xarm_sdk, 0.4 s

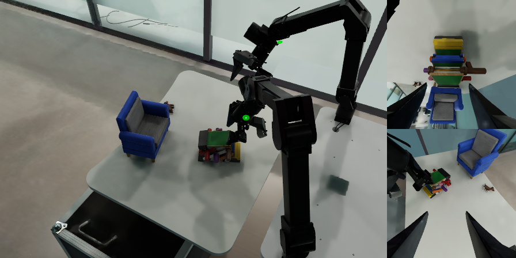R 373 -169 189, 25 73 -64, 95 -32 0, 74. L 330 11 119, 35 15 -92, -40 92 0, 82. Camera 58 757 1024, 32 -58 -75, -88 -48 0
right.set_servo_cartesian([372.6, -169.1, 189.3, -180.0, -50.0, 71.2])
right.set_gripper_position(671)
left.set_servo_cartesian([330.0, 11.2, 118.6, -179.9, 22.4, -156.3])
left.set_gripper_position(741)

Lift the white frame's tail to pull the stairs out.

right.set_servo_cartesian([372.9, -169.4, 189.3, -179.9, -50.0, 71.2])
right.set_gripper_position(668)
left.set_servo_cartesian([336.2, 11.3, 104.5, -179.9, 22.4, -156.3])
left.set_gripper_position(737)
